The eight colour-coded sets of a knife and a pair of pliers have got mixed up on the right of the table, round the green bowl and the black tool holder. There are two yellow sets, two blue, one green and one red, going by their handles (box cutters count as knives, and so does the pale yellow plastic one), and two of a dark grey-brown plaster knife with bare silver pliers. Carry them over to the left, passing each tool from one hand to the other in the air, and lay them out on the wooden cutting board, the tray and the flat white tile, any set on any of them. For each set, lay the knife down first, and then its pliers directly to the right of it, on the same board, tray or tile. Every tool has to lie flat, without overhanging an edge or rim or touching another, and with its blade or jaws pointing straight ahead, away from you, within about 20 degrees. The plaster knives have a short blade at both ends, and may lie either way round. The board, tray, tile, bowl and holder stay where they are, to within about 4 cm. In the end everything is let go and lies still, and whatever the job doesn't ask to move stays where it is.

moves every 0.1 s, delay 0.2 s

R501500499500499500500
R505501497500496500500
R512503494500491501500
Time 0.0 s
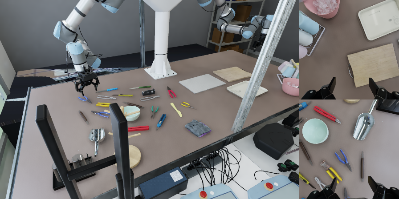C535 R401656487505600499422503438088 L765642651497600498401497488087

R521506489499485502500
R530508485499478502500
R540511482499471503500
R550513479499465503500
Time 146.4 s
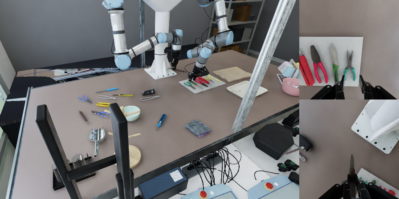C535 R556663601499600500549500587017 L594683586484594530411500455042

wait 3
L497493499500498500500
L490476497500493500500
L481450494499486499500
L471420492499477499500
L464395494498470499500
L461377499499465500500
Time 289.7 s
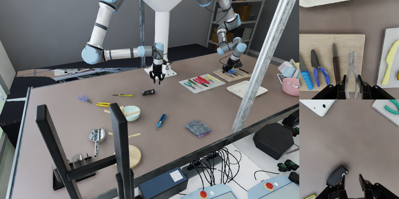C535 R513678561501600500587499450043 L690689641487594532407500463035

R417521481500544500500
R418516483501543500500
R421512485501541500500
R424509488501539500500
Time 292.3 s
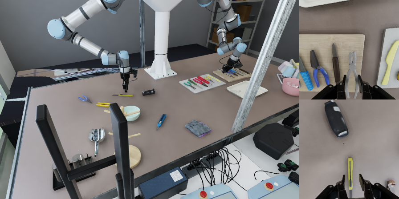C535 R452689552500600500493500400043 L690689641487594532407500463035

R502521502 L500511502500501500490
R502522501 L499514502
R501520500 L500515502
R501518500 L500515501
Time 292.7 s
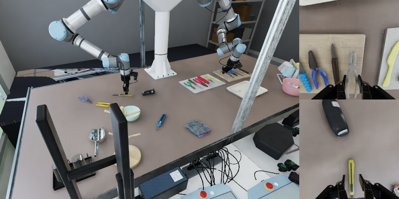C535 R452694552500600500492500400043 L690691641487594532407500463035

R501514500 L500513501
R501511500 L500510501
R501507500500500500460 L500507501500500499514
R500505500500500500460 L501504501500500499510
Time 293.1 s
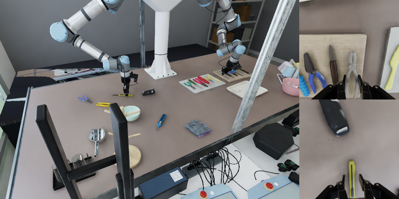C535 R452699552500600500492500400043 L690694641487594532407500464035

R500503500500500500460 L501503501500500499510
R500501499 L501502500500500500510
R501500499500500500474 L501501501500500500510
R501499499500500500482
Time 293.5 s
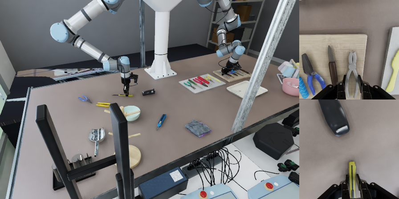C535 R452700553500600500492500400022 L690696641488594532407500464041

R501497499500500500482 L501498501
R501495499500500500482 L501495501
R501484500 L501484501
R500475500 L501473501
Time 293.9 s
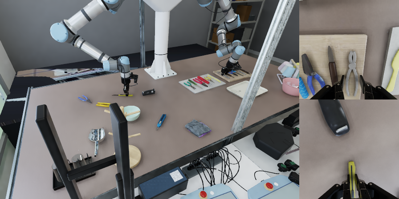C535 R453700552500600500492500400018 L690696641488594532407500464045

R501466500 L498468499500500500496
R502461501 L496465498
R509458504 L493465497
R516457507 L492465496
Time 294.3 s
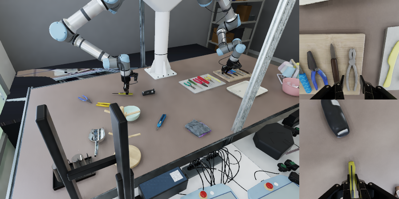C535 R453695553501600500492500400018 L690691641488594532407500464045

R514467506 L493474497
R511477504 L495482498
R507487502 L497490499
R504493501 L499494499
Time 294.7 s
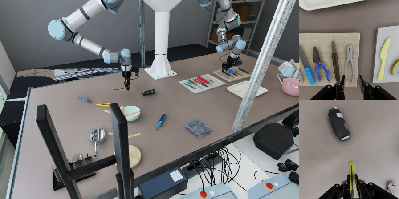C535 R456685554500600500492500400018 L688683641488594532407500464041

R503497500 L500497500
R502499500
hold
hold
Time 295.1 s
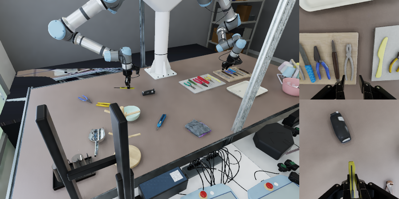C535 R457683554500600500492500400018 L687681641488594532407500464041

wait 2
R504500500500498500490
R508501501500495500490
R513502501500491500490
R519503502500487500490
R525504503500483500490
R531506504500479500490
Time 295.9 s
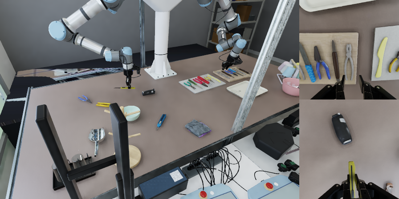C535 R459683554501600500495500400018 L688681641488594532407500464041

R537506506500475500490
R542506507499472500490
R547505509499469500490
R551504510499466500490
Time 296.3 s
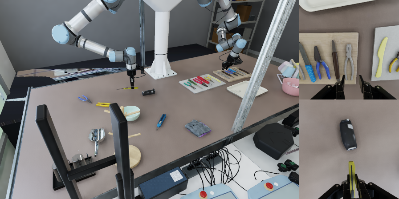C535 R466684555501600500512500401018 L688681641488594532407500464041

R556502512499463500490
R559500514499461501490
R563498516499459501490
R565496518500457501490
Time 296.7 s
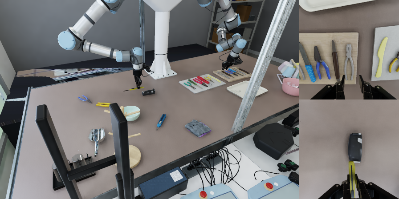C535 R478685557501600500538499408018 L688681641488594532407500464041

R568494521500455500490
R569491523500453500490
R571488525500452500490
R571484527499451500490
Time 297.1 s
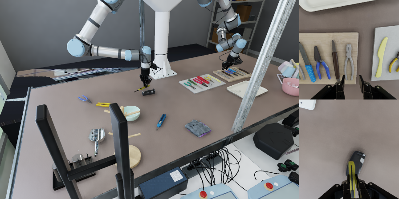C535 R494684561501600499568499427018 L688681641488594532407500464041

R571481529499451500490
R570478531499451500490
R569475532500451501490
R567472533500451501490
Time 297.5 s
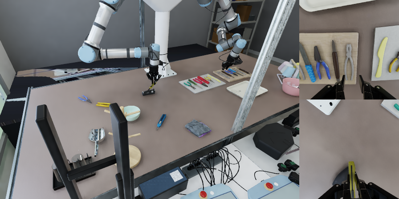C535 R511680567501600500591499459018 L688681641488594532407500464041

R565469534500451501490
R563466535500452501490
R560464535500453500490
R557463535500454500490
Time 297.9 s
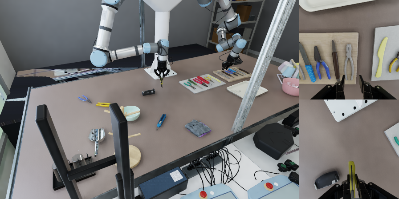C535 R527673575501600500600499499018 L688681641488594532407500464041

R553462535500455500490
R549461534499457500490
R545461533499459501490
R541461531499461501490
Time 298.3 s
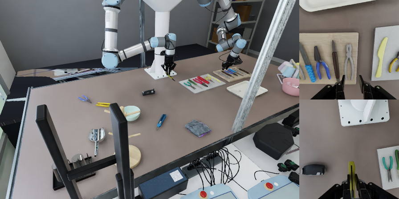C535 R542664583501600500593499537018 L688681641488594532407500464041

R537463530500464501490
R533464527500467501490
R529467525500470501490
R525470522500473500490
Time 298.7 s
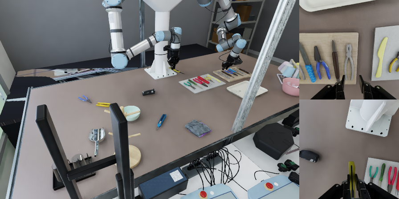C535 R552655590500600500576500565018 L688681641488594532407500464041

R521473520500477500490
R518478517500481500490
R514482513500485500490
R510488510500489500490
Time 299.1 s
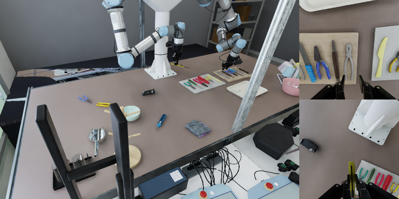C535 R558647596500600500559500581018 L688681641488594532407500464041

R506492506500493500490
R503496504500496500490
R501498502
hold
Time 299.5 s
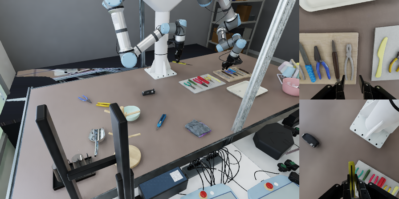C535 R561644598500600500550499586018 L688681641488594532407500464041

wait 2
L496499496
L487497486500497499500
L471493472499494499500
L452487455499490498500
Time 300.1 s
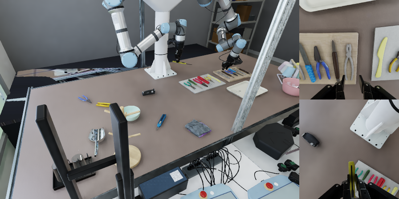C535 R561643598500600500549500587018 L687681640488594532407500464041

L431480439498487498500
L410471426498483498500
L391462418498480498500
L411468435498484499500
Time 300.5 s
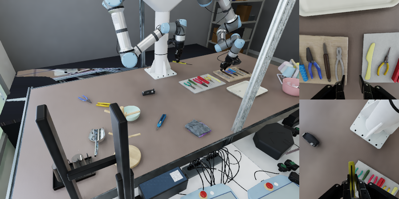C535 R561643598500600500549500587018 L677678631487594530410501457041

L399460435498482499500
L388452435498481500500
L409460450499484500500
L395450448499482501500
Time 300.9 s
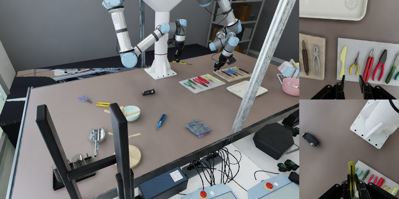C535 R561643598500600500549500587018 L654670614484595526417501444041

L385441451500480501500
L407451462500484501500
L397442464500482502500
L393436468501482502500
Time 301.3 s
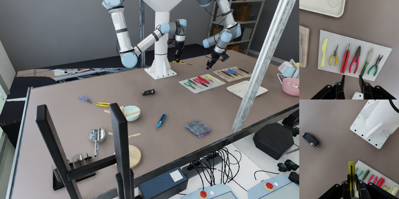C535 R561643598500600500549500587018 L629659601480595523426501432041

L415448476501485502500
L411443479501485502500
L413441484501485502500
L416441487502485502500
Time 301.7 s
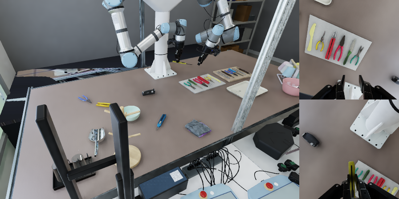C535 R561643598500600500549500587018 L605646593476595520437500423041

L425445491502486502500
L442456494501489502500
L462470497501493502500
L477482499500496501500
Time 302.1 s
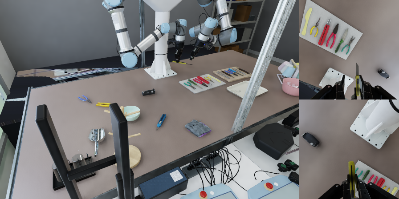C535 R561643598500600500549500587018 L586632590472594518447500415041

L488490500
L494495501
L497497501
L498498500
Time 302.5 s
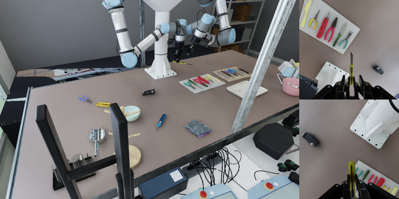C535 R561643598500600500549500587018 L579627589471594517451500413041

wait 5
R505487498
R510474495
R514461493
R517453491499500501490
R516454492
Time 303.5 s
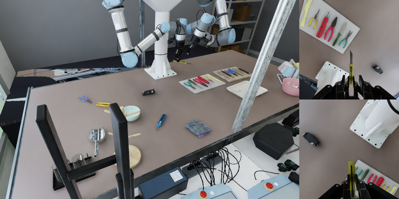C535 R562641598501600500549499587018 L578626589471594517451500413041

R514456492
R510466494
R507475496
R504484497
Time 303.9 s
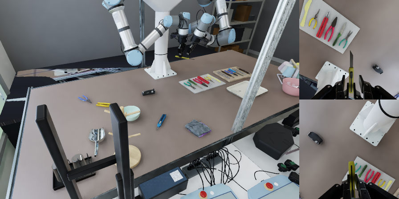C535 R566630596500600500549500587018 L578626589471594517451500413041

R502491499
R501496499
hold
hold
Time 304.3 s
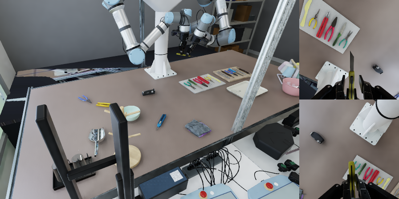C535 R568625595500600500549500587018 L578626589471594517451500413041

hold
L500500501500500500460
L500500500500500500460
L500500500500500500460
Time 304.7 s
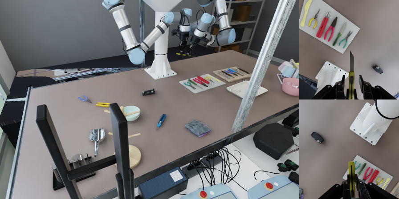C535 R568625595500600500549500587018 L578626589471594517451500413041

hold
L500501500501500500471
L500501500500500500484
L500501500500500500484
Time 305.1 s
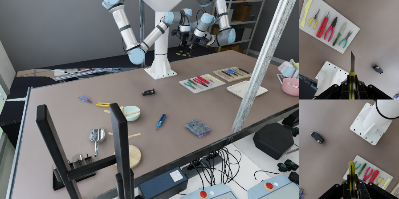C535 R568625595500600499549501587018 L578626589471594517451500413016

R500500500500500499517 L500501500500500500484
R500499500500500499517
R500499500500500499517
R501500500500500500517
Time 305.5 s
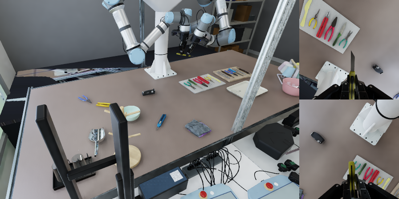C535 R568625595499600500549501587018 L578626589471594517451500413016

R500496500500500500508
R500493500
R500483500
R500474500
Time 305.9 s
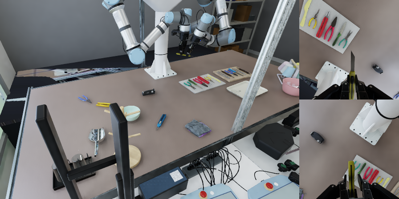C535 R568625595500600500549500587035 L578626589470594517451500413016

R499468500500500500533
R499466500500500500533
R499473500500500500533
R500482500500500500532
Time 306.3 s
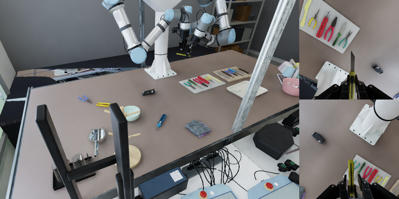C535 R568620595500600500549500587035 L578626589471594517451500413016

R500489500500500500516
R500494500
R500497500
hold
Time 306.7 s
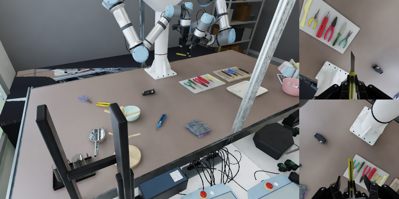C535 R568615595500600500549501587068 L578626589471594517451500413016

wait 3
L503502498
L510508492500502500490
L523517482500504499490
L539528470499506498490
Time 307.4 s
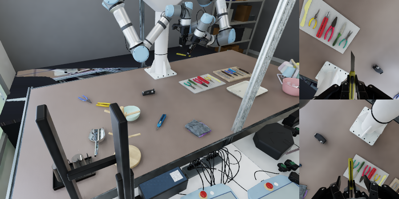C535 R568614595500600500549501587067 L578627589471594517451500413016

L558540458499508497490
L577552449499511496490
L598561444499513496490
L582550456499510497490
